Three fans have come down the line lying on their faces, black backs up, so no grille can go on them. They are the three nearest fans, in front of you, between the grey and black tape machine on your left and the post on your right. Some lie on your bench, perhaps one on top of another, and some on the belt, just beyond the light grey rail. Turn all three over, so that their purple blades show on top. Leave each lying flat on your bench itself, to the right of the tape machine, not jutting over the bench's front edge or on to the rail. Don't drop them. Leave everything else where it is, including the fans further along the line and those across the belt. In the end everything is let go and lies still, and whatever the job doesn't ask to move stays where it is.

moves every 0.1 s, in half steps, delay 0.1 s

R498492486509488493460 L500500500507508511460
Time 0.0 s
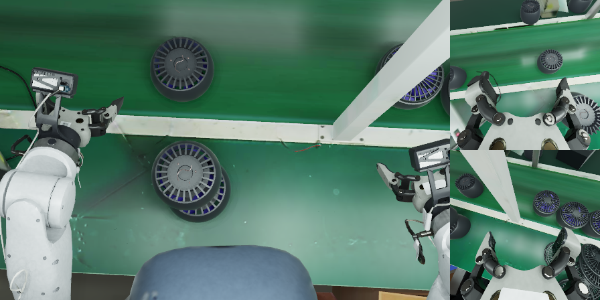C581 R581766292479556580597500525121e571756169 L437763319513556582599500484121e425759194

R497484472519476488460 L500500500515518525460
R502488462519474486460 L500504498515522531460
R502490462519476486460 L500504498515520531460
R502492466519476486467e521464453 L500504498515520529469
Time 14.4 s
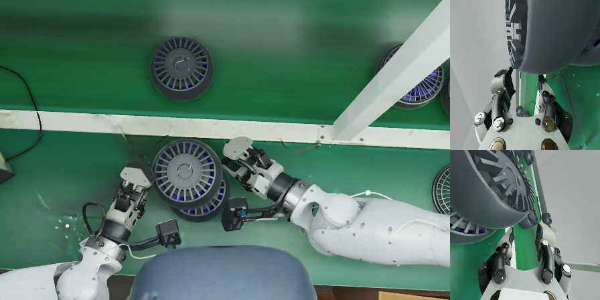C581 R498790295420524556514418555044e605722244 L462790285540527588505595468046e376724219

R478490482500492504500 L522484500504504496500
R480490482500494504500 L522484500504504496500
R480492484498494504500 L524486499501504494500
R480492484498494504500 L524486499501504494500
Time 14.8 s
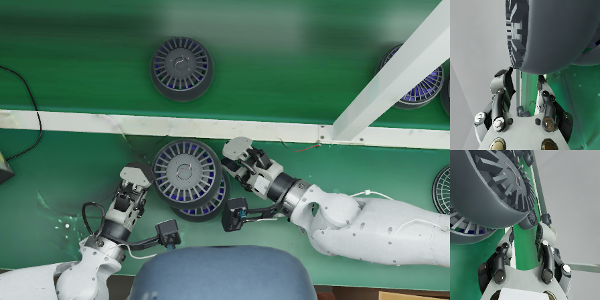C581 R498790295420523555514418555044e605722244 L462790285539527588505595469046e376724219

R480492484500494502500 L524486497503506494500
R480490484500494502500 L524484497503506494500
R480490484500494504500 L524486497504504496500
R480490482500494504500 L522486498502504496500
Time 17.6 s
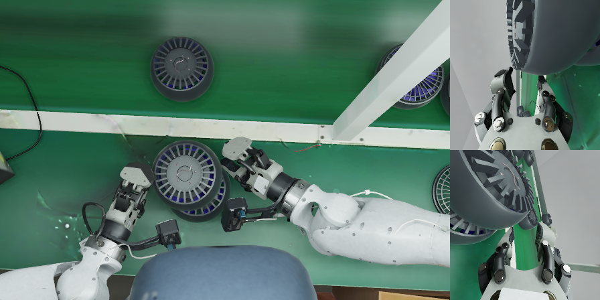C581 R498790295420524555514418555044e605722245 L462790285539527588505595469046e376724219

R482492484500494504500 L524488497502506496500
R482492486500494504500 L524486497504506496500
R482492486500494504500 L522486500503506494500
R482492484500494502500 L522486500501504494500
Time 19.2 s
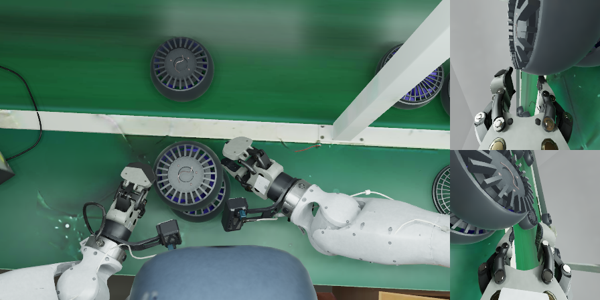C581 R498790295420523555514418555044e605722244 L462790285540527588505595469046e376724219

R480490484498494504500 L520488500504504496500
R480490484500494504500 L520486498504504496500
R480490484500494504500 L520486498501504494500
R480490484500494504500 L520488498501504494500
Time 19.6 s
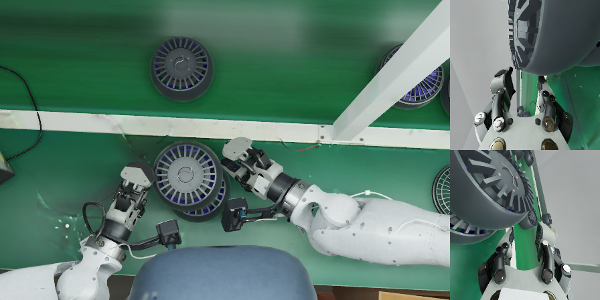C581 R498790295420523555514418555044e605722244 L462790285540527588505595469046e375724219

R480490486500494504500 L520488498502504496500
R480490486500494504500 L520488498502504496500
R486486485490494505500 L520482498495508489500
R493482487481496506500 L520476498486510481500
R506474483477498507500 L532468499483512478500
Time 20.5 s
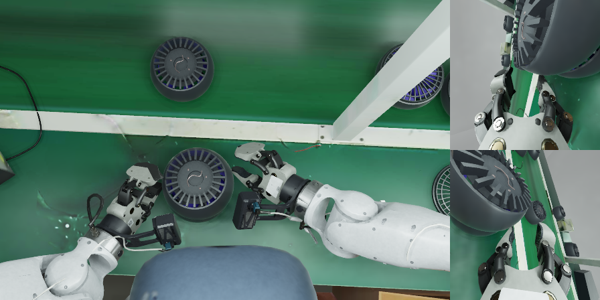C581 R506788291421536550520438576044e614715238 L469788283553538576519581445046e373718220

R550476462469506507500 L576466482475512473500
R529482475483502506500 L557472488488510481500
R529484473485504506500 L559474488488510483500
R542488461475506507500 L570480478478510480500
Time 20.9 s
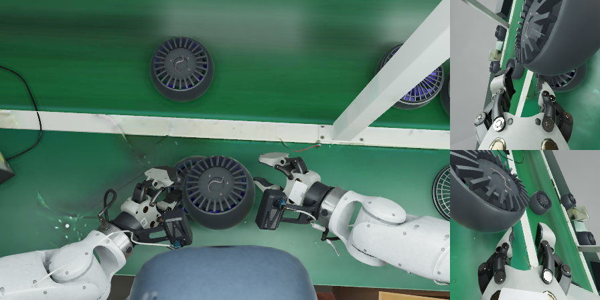C581 R515786286422541548525451583044e620710229 L478785280561542568525571434046e373718221

R537488468479506506500 L565476483484508482500
R539488470481506506500 L567476483486508483500
R546490461475508507500 L574484476478508482500
R540492465479508506500 L570480478482508484500
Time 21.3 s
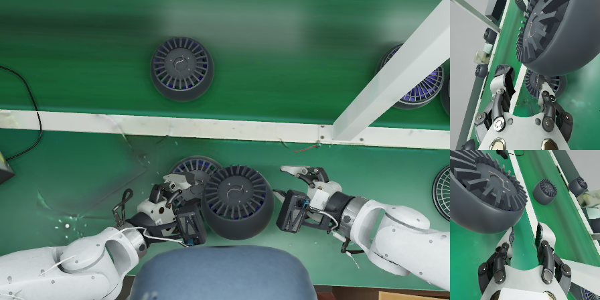C581 R525785281424547545532466588044e625705219 L487785276566546559528557423046e376720224

R540494465479508506500 L570480478484508484500
R546494459475508509500 L576486474478506482500
R538494464479508508500 L568486479480506484500
R538494464479508508500 L568488477480506486500
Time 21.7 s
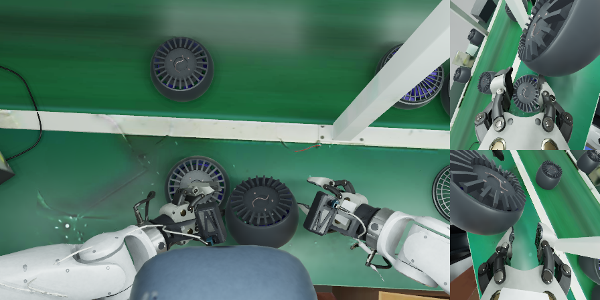C581 R538787274427553543541484590044e628700206 L500785271573549548530540413046e381726228

R544494459475510509500 L574492474476506486500
R535494468481508506500 L566488477483504488500
R535494468479508506500 L564488477481504488500
R540494461473510509500 L571492472472504487500
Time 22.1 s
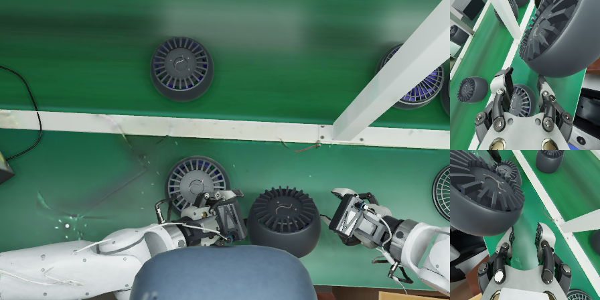C581 R549788267429558539549500587044e628696196 L510787267575553539531524408045e386731231

R531494470481510506500 L560488479481502488500
R531494470479510506500 L560488477479502488500
R536496462471512509500 L567494471471500489500
R542498463469514507500 L571492470469500489500
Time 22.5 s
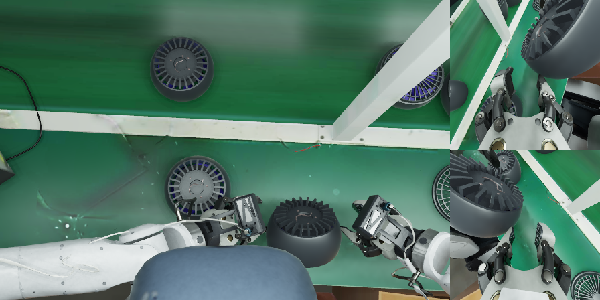C581 R559789261431563535557518580044e628694188 L520788263578556529532505406045e393737233

R537500466467514508500 L567490473467498490500
R518498476467512508500 L548490481465496492500
R504498483467510508500 L533490486465492492500
R491496489467510508500 L519492492465490494500
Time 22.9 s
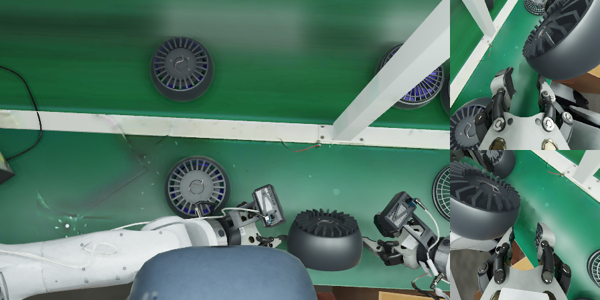C581 R567790256433570526565538566044e627692185 L527790259578560518537480409045e400741234

R485496492466510506500 L513496493465490496500
R483496494466508504500 L510494495466490498500
R485496494466508504500 L509494493466488500500
R487500495466508504500 L511496493466488502500
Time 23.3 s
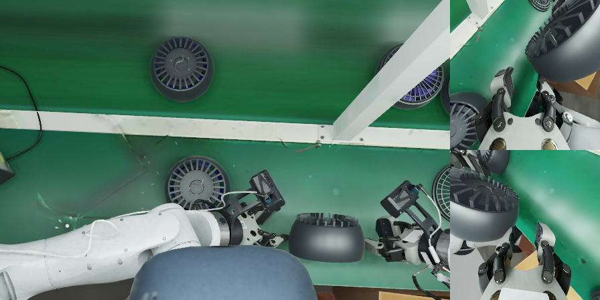C581 R567791254434574514570552549044e628693188 L527791259576564510544460419045e402743233

R487502495466510502500 L511500489464488502500
R487508495468510499500 L509506491464488502500
R487514495468508499500 L509512491466488504500
R489518495468508497500 L509516491466488506500
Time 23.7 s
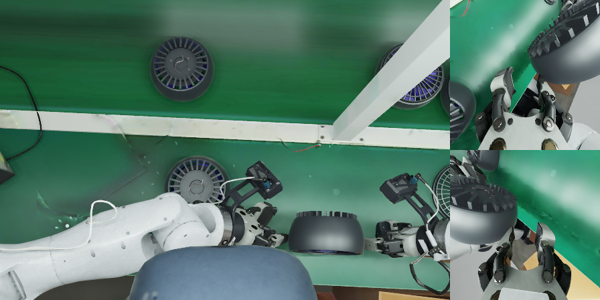C581 R567794252436577499575562524044e628695195 L526794257572569499554442439045e405745233

R489520495468508497500 L509518491467488508500
R489522495468508497500 L507520491467488510500
R491524495467508496500 L509520491467490510500
R491524493467508494500 L509520491467490512500
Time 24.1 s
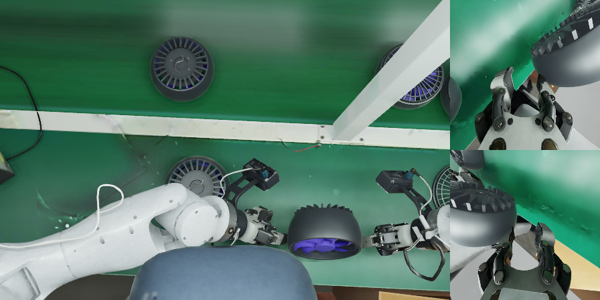C581 R567798251439578486578562505044e628698203 L525799255567573489563436457045e410747233

R491524493467508494500 L507520493467490514500
R491522493467508494500 L508516495469490513500
R493520495469506491500 L508512495471490515500
R493516495473504491500 L508508495473492515500
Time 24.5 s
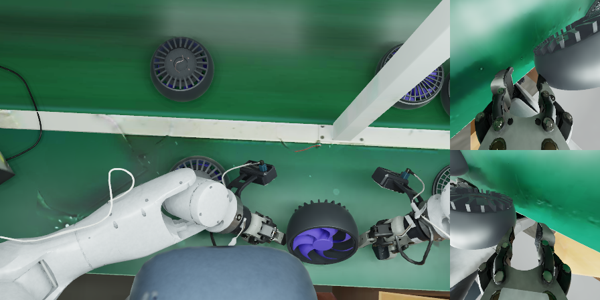C581 R567804249443576470582555482044e627703214 L525805253558577474575437480045e417749235

R494512497475504493500 L508506497477494513500
R494508497477504494500 L508504497479494510500
R494508497479502494500 L508502497481496510500
R494506497483502494500 L508500497483496510500
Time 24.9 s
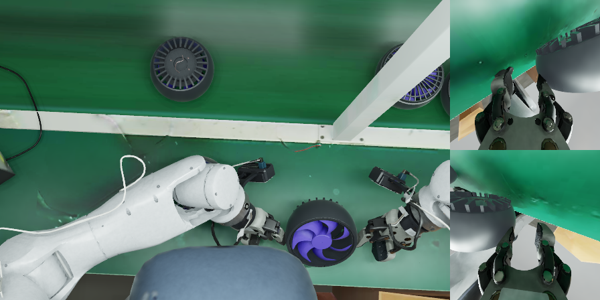C581 R568806248446574459584545471044e624706221 L524808252551578464582443493045e422748238

R494504499485502494500 L508498499485496510500
R494510501492500499500 L510504497490500505500
R494518503 L510510499
R496518502 L510512501
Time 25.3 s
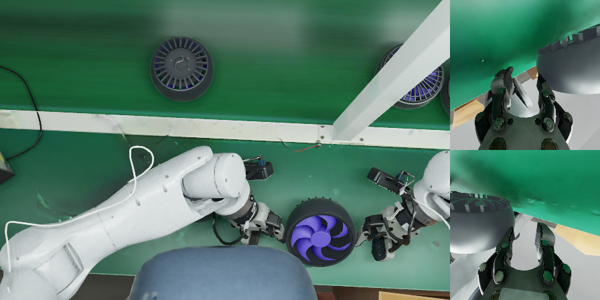C581 R568808248448572455585541467044e623708225 L524810252547578459586448498045e426748240

R497516506 L508512503
R497516510 L507512505
R497516512 L507512507
R499516512 L505512510
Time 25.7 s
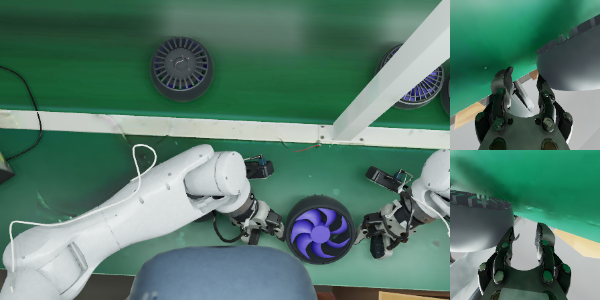C581 R568811250448572455585541467044e621710227 L524813254547578459585448498045e427748241

R499516510 L503510512
R503514508 L501510510
R505510508 L499510508
R503506506 L499504506
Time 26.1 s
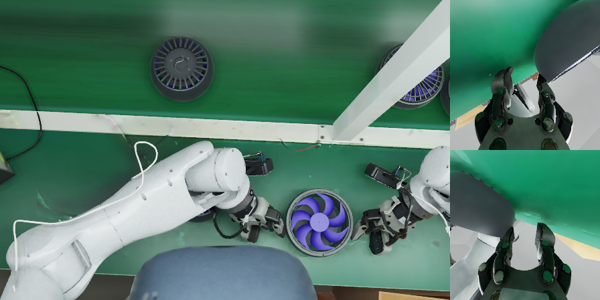C581 R568814251447572455585542467044e620711229 L524815255547578459585447498045e428748241

R504500504 L496498502
R506496501 L494496503
R510496501 L490496501
R512496503 L490496501
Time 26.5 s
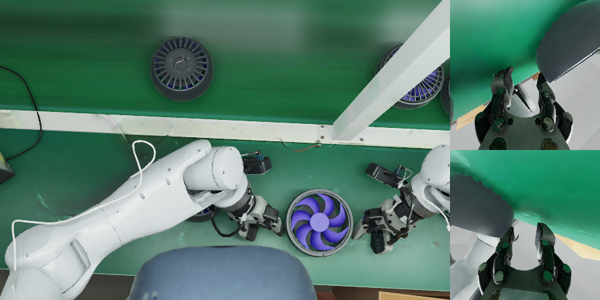C581 R569814251447572454585542468044e620711230 L522815256547578459585447498045e427748241

R514496502 L492496501
R510498503 L496498498
R504500502
hold
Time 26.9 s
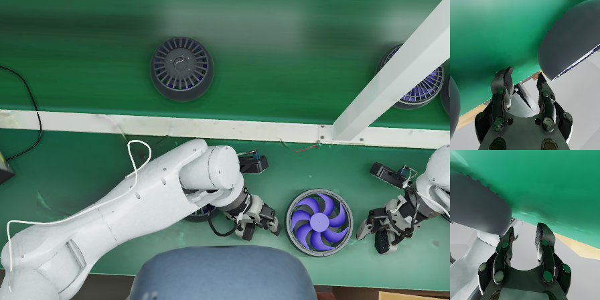C581 R571813251447572454585542467044e620710229 L521815256547578459585447498045e426747241

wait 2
R506470501 L496468500
R508440501 L494440501
R505418506 L498418504
R502412504 L500412504
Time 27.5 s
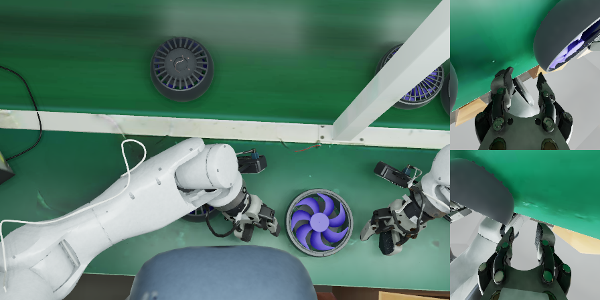C581 R572806251448572454585541468044e622708226 L520807256547578458585448499045e423747242

R501446506 L502446504
R501482506 L502482504
hold
hold
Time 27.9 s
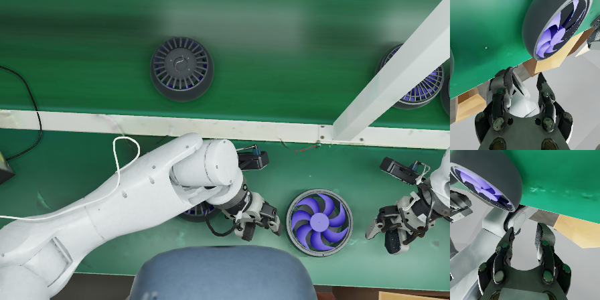C581 R572797252447572455585542468044e625703221 L521798256548578459585447498045e421744244

hold
R488494497512490499500 L487494513514508500500
R473490495524480497500 L475488527528514503500
R458486499530476499500 L466484536532518503500
R454484501532476499500 L462484536532520503500
R448484504530476499500 L456486539532518503500e459460527
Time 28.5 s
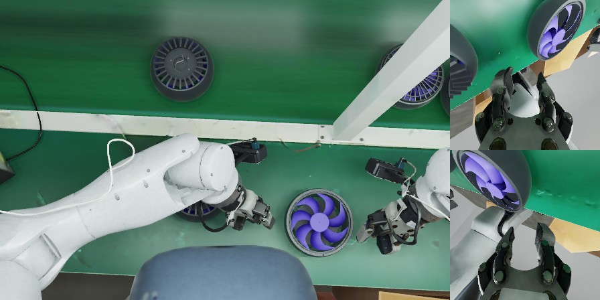C581 R565795251456582462589544490044e626702218 L514795262542586471584451477045e416740247

R444484504530476499500 L454484537530518503500e456456525
R439484509530476499500 L448484540531518505500
R435484509530476499500 L448484542533518504500
R431486514532474499500 L444486540532518503500
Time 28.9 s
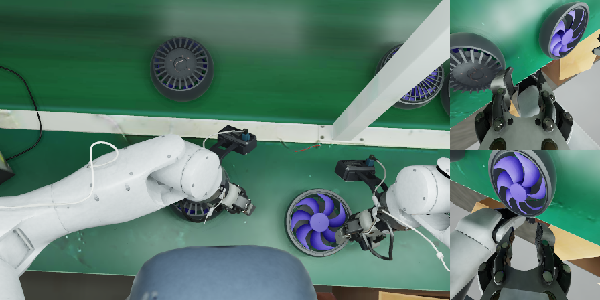C581 R555793253463589473590542512044e626701218 L505793269538591484581459459045e408733250

R429486514530474499500 L442486541532518503500
R427486514530474499500 L440486539530518503500
R425486516530474499500 L442486539530518503500
R426486518530474499500 L440488539533516504500
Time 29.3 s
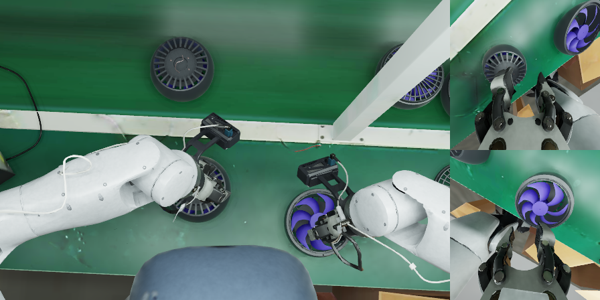C581 R542791256468594488587534536044e623702225 L494790278535594500575472440045e398727249

R426488520530472499500 L439490535533516504500
R426490520530472497500 L441490531530518503500
R428492520530474497500 L441492531530518503500
R430494520530472499500 L443492528530516503500
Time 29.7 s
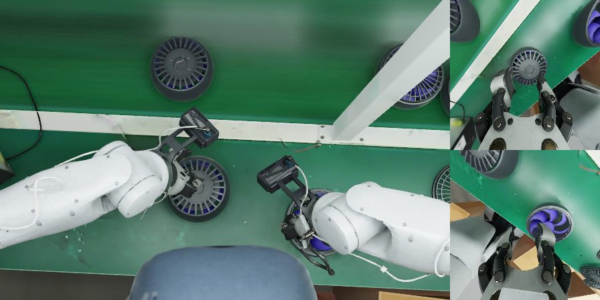C581 R527788263472596506578519559044e617704238 L480787286535591520565492425045e386720243

R434496519528472499500 L444494524529516505500
R438496519528474497500 L450498520529518505500
R440496521530474497500 L454500517530518503500
R446498520530474499500 L457502513530518503500
